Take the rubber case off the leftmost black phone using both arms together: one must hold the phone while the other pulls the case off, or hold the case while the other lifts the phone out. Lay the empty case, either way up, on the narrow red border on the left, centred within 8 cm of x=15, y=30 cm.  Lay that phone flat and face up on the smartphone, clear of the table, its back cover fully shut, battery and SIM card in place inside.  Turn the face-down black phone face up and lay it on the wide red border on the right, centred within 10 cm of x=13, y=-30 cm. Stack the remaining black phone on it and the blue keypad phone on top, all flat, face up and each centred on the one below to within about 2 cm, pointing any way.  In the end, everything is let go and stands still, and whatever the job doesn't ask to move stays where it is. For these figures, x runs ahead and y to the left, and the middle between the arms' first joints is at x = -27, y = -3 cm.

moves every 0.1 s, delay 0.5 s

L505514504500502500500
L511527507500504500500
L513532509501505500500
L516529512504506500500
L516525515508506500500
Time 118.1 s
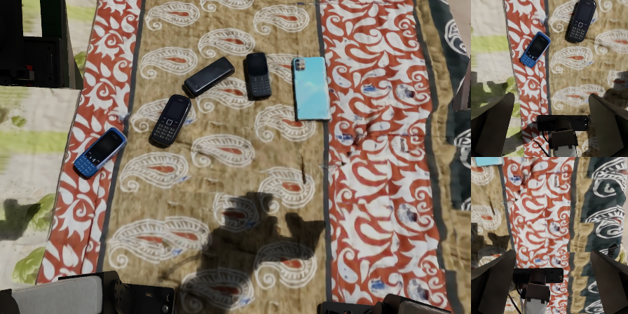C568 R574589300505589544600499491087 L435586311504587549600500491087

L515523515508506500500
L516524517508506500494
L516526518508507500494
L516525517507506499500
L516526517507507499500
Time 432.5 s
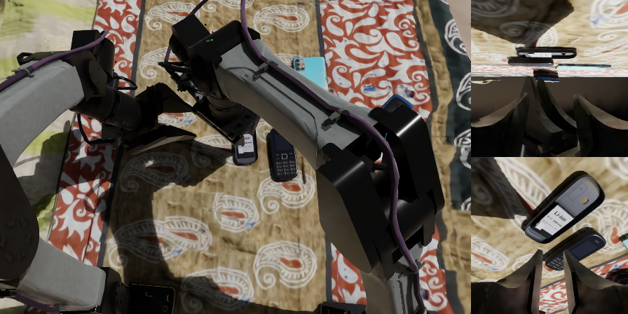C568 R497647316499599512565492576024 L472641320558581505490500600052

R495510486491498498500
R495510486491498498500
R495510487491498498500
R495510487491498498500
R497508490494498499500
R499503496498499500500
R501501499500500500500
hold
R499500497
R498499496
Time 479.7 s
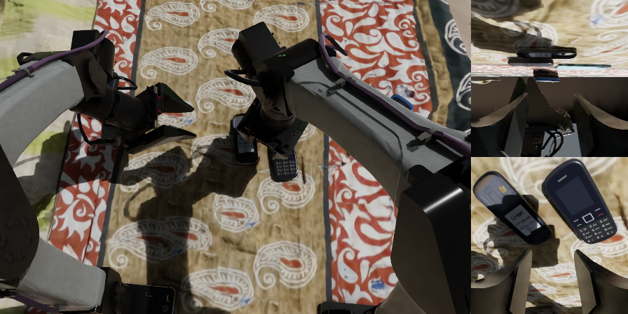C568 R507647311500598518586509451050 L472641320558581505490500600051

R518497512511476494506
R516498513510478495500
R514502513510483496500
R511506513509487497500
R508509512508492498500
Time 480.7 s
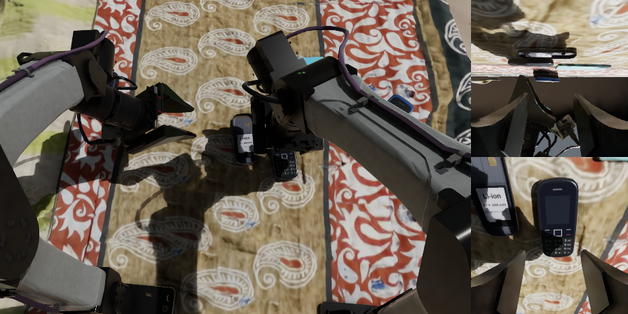C568 R516649310498597525600501506064 L472641320558581505490500600051

R505509511506501500500
R504508511506501500500
R504508512506501500500
R504508511506501500500
R505506510505501500500
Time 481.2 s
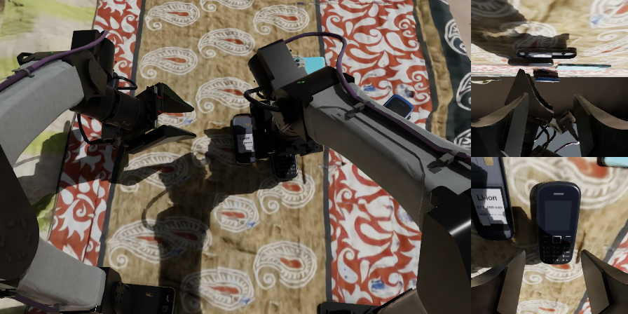C568 R516652310497596527600500510064 L472641320558581505490500600051

R505504511505501500500
R504503511505501500500
R504503510505501500500
R505503510505501499500
R505504510504501499500
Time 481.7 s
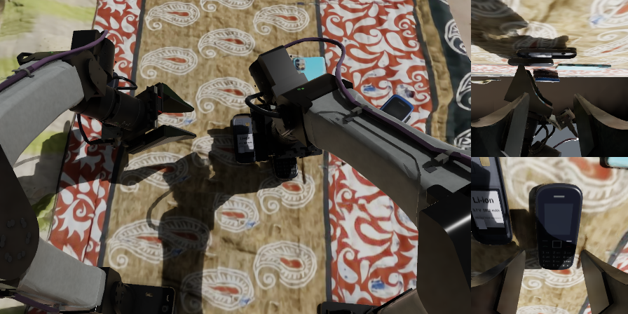C568 R516654310497596528600501510064 L472641320558581505490500600051

R505504510504501499500
R505504510504501499500
R505504510504501499500
R505504510504501499500
R505504508504501499500
R505504506
R503503503
R502501503
R502501502
R502501501
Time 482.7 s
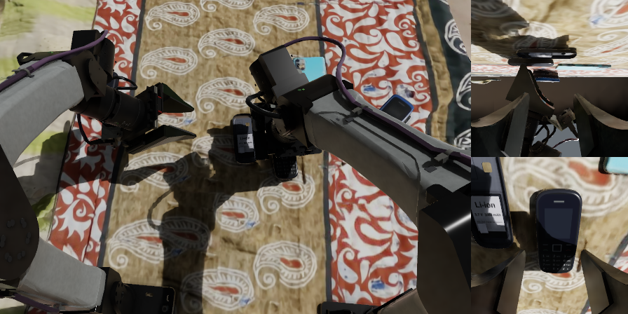C568 R516654311496595530600501510064 L472641320558581505490500600051

R502501501
R502501501
R501501501
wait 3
R500502500
R500502499
R500504499
R500504499
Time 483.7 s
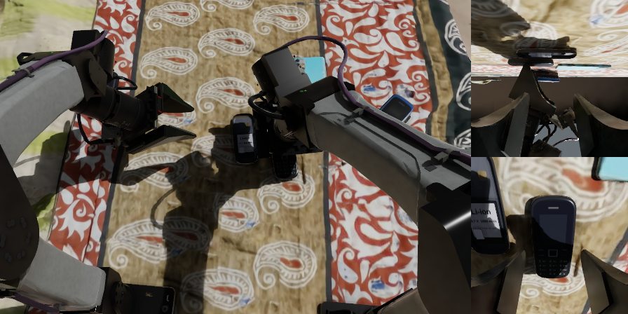C568 R517655313497595532600500509064 L472641320558581505490500600051

R500505500
R500505500
R500505500
R500505500
R500504500
R500504500
R500504499
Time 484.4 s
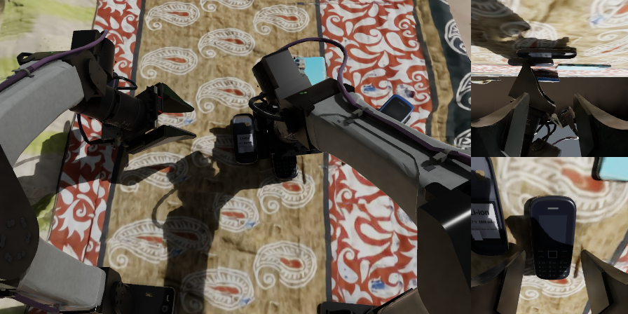C568 R517655312497595533600500509064 L472641320558581505490500600051

R500504499
R500504499
R500504499
R500504499
R500504499
